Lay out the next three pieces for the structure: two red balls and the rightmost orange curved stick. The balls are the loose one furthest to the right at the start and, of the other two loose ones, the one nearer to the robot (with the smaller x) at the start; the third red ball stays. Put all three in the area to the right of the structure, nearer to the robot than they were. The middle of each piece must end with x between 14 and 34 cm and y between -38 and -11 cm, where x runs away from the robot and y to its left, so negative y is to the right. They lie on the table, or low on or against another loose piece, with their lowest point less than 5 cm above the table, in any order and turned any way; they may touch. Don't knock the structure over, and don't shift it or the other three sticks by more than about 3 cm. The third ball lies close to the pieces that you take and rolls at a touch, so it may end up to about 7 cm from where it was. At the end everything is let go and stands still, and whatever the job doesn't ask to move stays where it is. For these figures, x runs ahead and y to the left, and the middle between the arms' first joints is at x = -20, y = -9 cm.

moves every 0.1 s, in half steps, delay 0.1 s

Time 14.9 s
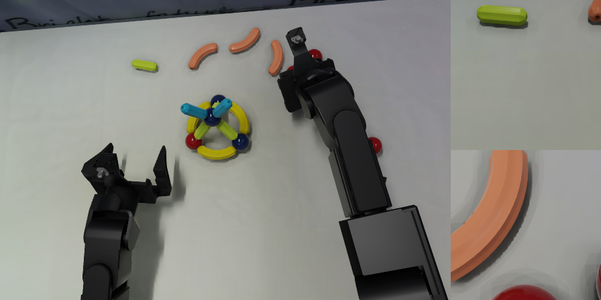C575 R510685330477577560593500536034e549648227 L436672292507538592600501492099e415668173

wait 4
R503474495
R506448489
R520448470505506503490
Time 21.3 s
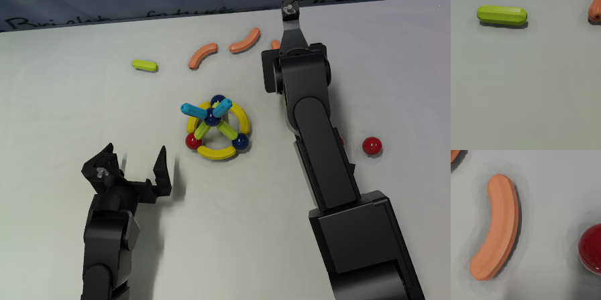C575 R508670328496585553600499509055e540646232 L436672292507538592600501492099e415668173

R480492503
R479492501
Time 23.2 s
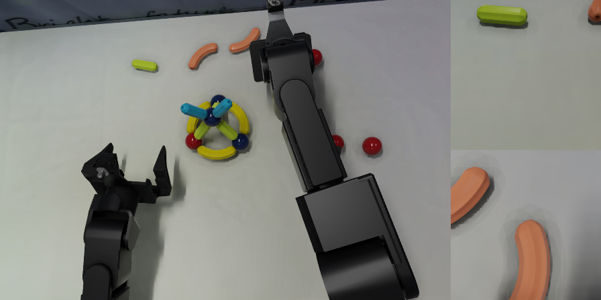C575 R502675337493583555599501512050e536639239 L436672292507538592600501492099e415668173

R518538509495502493500
R515536510
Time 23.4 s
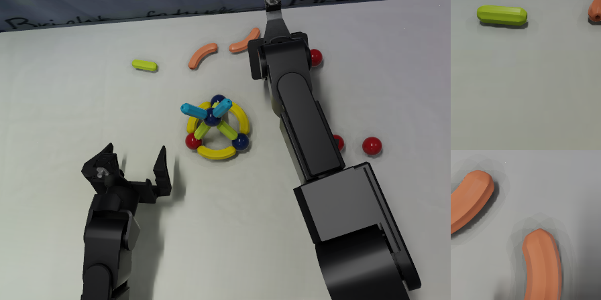C575 R501678339493584554599501512050e536636241 L436672292507538592600501492099e415668173

R512538506494502499500
R502532505
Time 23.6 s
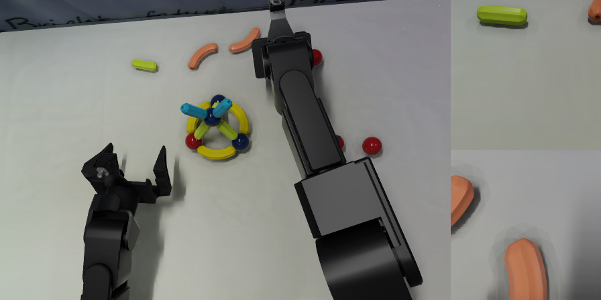C575 R503680340494584554599500511050e535635242 L436672292507538592600501492099e415668173

R500524504
R503522504
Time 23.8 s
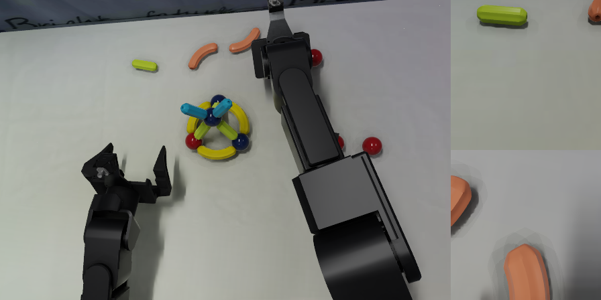C575 R502682341494584554599499511050e535633244 L436672292507538592600501492099e415668173

R505524503e501478516
R505524503e501474516
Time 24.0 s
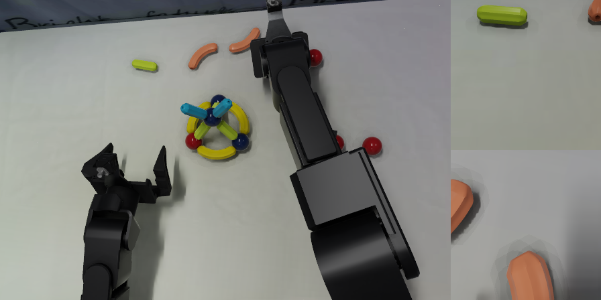C575 R501684342493584554599501511050e534631245 L436672292507538592600501492099e415668173

R515520506497500492500
R515518501
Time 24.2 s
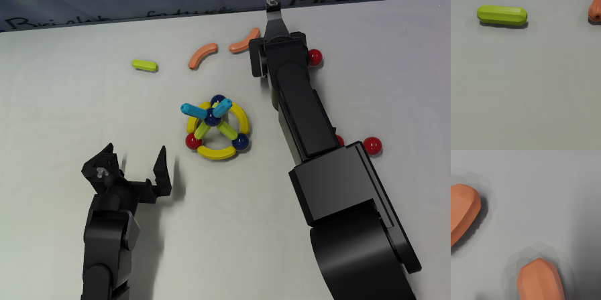C575 R502685343493584554599501511050e534629247 L436672292507538592600501492099e415668173

R505514494
R501510494
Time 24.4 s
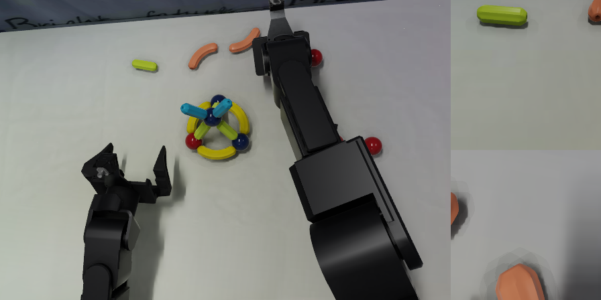C575 R503685343495585553599500510050e534627248 L436672292507538592600501492099e415668173

R502510496
R502508496
R503510495
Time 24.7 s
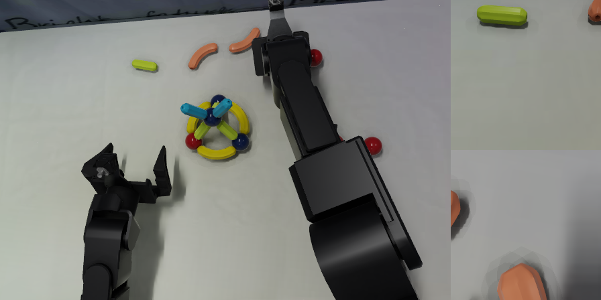C575 R503686343495585553599500510050e533627248 L436672292507538592600501492099e415668173

R502506496
R502506496
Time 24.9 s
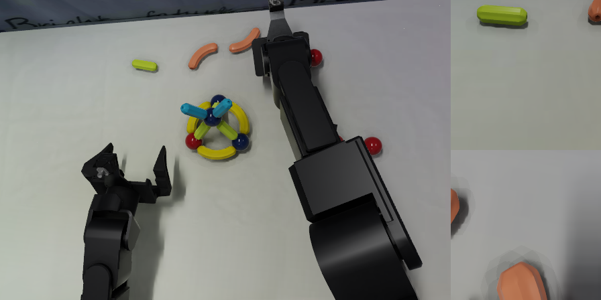C575 R503686343495585553599500510050e533627248 L436672292507538592600501492099e415668173

R501504498
hold
R501504498
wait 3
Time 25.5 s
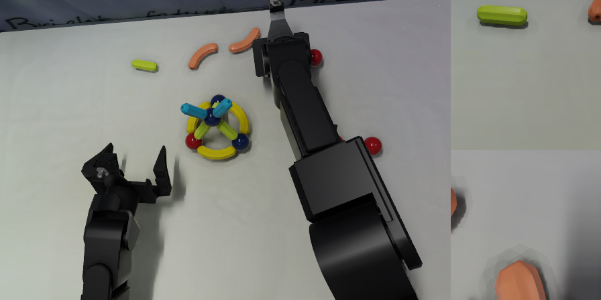C575 R503686343495585553599500510050e533627248 L436672292507538592600501492099e415668173

hold
R500500500500500500460
R500500500500500500460
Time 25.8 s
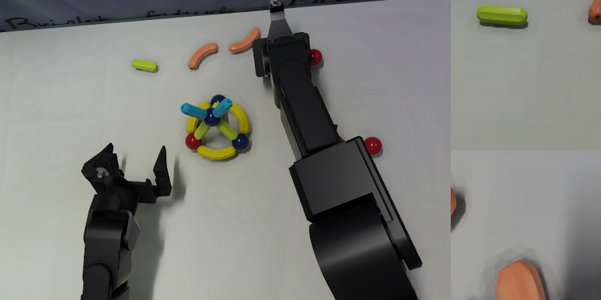C575 R503686343495585553599500510043e533627248 L436672292507538592600501492099e415668173

R500500500500500500473
R500500500500500500488
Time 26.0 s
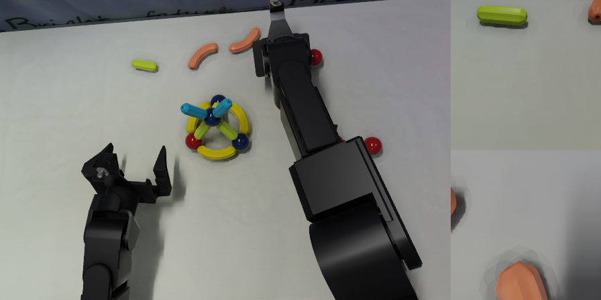C575 R503686343495585553599500510021e533627248 L436672292507538592600501492099e415668173

R500500500500500500489
R500500500500500500488
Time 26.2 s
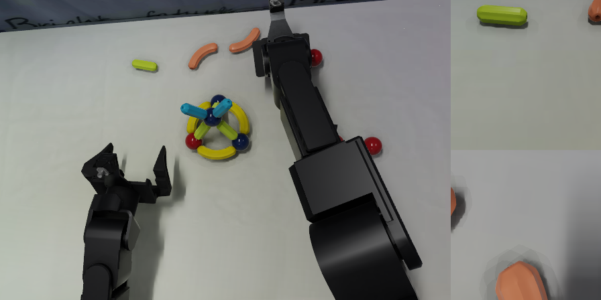C575 R503686343495585553599500510021e533627248 L436672292507538592600501492099e415668173

hold
hold
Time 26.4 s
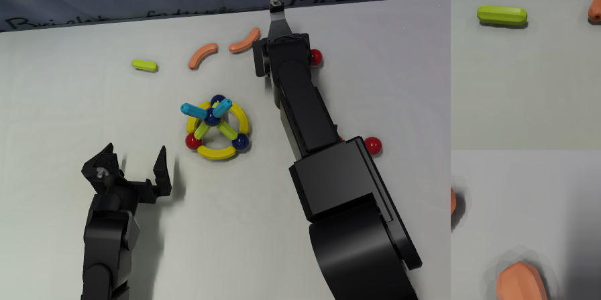C575 R503686343495585553599500510021e533627248 L436672292507538592600501492099e415668173

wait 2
R501476494
R501454489
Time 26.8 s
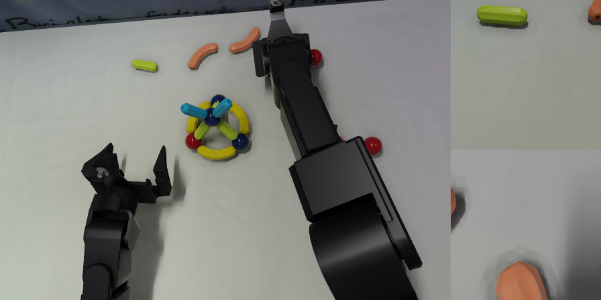C575 R503686342495586551600500510021e534628247 L436672292507538592600501492099e415668173

R504446475509496500490
R528458454510498498490
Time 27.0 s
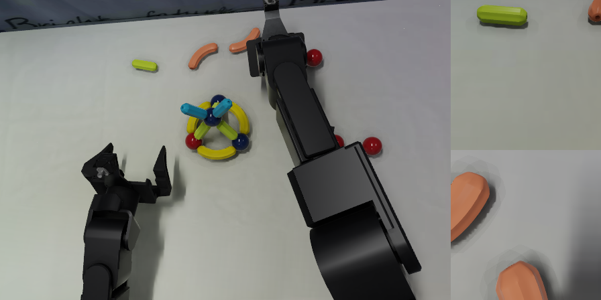C575 R500682340493586550599502511021e535631245 L436672292507538592600501492099e415668173

R532474447507498499490
R523482442508496497490
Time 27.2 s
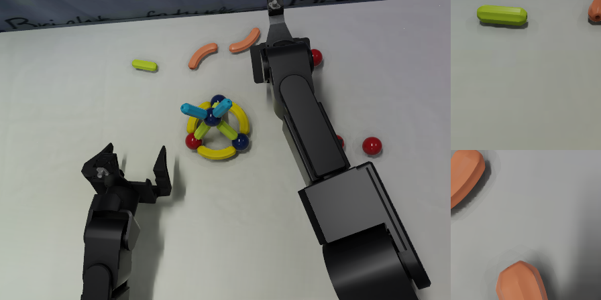C575 R503680334493586550599502511021e539637240 L436672292507538592600501492099e415668173

R516476443510496498490
R517478441509496500490e552538452
